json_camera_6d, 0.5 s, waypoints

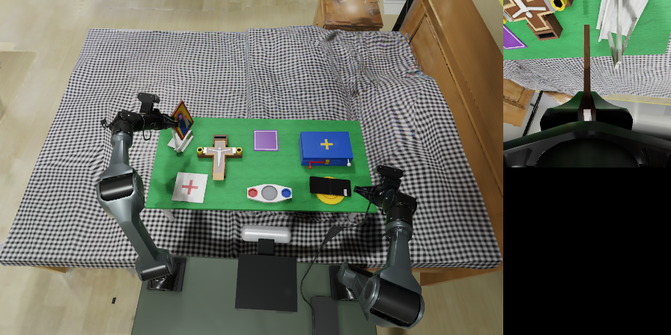R 407 86 970, 15 -3 99, -95 -29 14, 0. L -299 -175 1081, 38 -19 90, -92 -20 34, 8. Camera 1347, 2 -47 -88
{"right": {"position": [0.407, 0.086, 0.970], "rotation": [-0.284, 0.956, 0.070, -0.947, -0.291, 0.138], "gripper": 0.000}, "left": {"position": [-0.299, -0.175, 1.081], "rotation": [-0.118, 0.959, 0.256, -0.916, -0.205, 0.344], "gripper": 0.008}}

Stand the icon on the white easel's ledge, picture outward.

{"right": {"position": [0.407, 0.086, 0.970], "rotation": [-0.283, 0.956, 0.070, -0.947, -0.291, 0.138], "gripper": 0.000}, "left": {"position": [-0.304, -0.158, 1.098], "rotation": [-0.153, 0.957, 0.246, -0.841, -0.257, 0.476], "gripper": 0.000}}
